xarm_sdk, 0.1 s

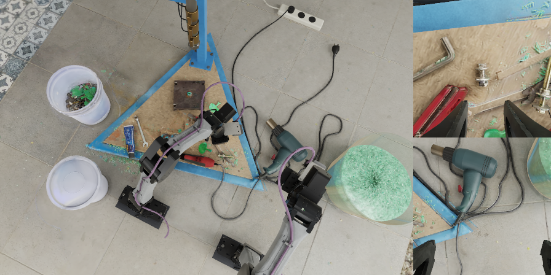R 317 -261 305, 48 -4 -88, -9 -100 0, 89. L 407 56 71, 14 -21 -97, -81 -59 1, 31. Camera 77 -31 1291, 23 11 -97, 44 -90 0
right.set_servo_cartesian([317.5, -261.3, 304.8, -179.9, -28.8, -5.4])
right.set_gripper_position(846)
left.set_servo_cartesian([406.6, 55.9, 71.3, 179.4, -14.7, -53.8])
left.set_gripper_position(293)

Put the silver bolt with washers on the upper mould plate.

right.set_servo_cartesian([317.4, -261.2, 304.7, -179.9, -28.8, -5.3])
right.set_gripper_position(850)
left.set_servo_cartesian([409.8, 53.0, 60.7, 179.2, -12.9, -52.3])
left.set_gripper_position(296)
